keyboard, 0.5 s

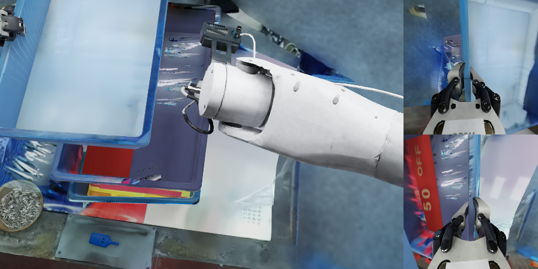R 10 707 385, -17 85 50, 97 24 -9, 5. L -318 584 444, 21 84 51, 98 -19 -8, 5. Camera 891, 0 92 39, 100 0 0

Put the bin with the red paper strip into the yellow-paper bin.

R> a8 f11 w3 x5 L> x5
